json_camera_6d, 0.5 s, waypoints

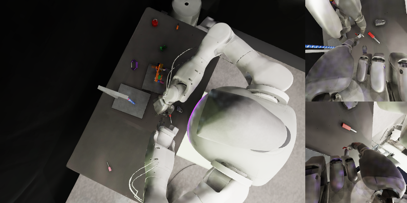R 69 71 988, 22 36 91, 97 3 -24, 17, tips -49 -74 197, -47 -98 196, -29 -70 100, -9 -76 95, 8 -85 85. L 61 114 954, 27 -67 69, 11 74 67, 22, tips -45 81 193, -42 110 192, -23 78 97, -4 79 90, 17 85 83. Camera 1089, 0 -9 -100
{"right": {"position": [0.069, 0.071, 0.988], "rotation": [0.110, -0.934, 0.339, 0.970, 0.026, -0.243], "gripper": 0.017, "thumb": [-0.049, -0.074, 0.197], "index": [-0.047, -0.098, 0.196], "middle": [-0.029, -0.070, 0.100], "ring": [-0.009, -0.076, 0.095], "little": [0.008, -0.085, 0.085]}, "left": {"position": [0.061, 0.114, 0.954], "rotation": [0.956, 0.103, -0.274, 0.112, 0.737, 0.667], "gripper": 0.022, "thumb": [-0.045, 0.081, 0.193], "index": [-0.042, 0.110, 0.192], "middle": [-0.023, 0.078, 0.097], "ring": [-0.004, 0.079, 0.090], "little": [0.017, 0.085, 0.083]}}

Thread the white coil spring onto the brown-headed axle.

{"right": {"position": [0.087, 0.056, 0.978], "rotation": [0.238, -0.864, 0.444, 0.947, 0.106, -0.302], "gripper": 0.000, "thumb": [-0.049, -0.074, 0.197], "index": [-0.047, -0.098, 0.196], "middle": [-0.029, -0.070, 0.100], "ring": [-0.009, -0.076, 0.095], "little": [0.008, -0.085, 0.085]}, "left": {"position": [0.061, 0.114, 0.954], "rotation": [0.956, 0.103, -0.274, 0.112, 0.736, 0.667], "gripper": 0.025, "thumb": [-0.045, 0.082, 0.193], "index": [-0.042, 0.109, 0.192], "middle": [-0.023, 0.078, 0.097], "ring": [-0.004, 0.079, 0.090], "little": [0.017, 0.085, 0.083]}}
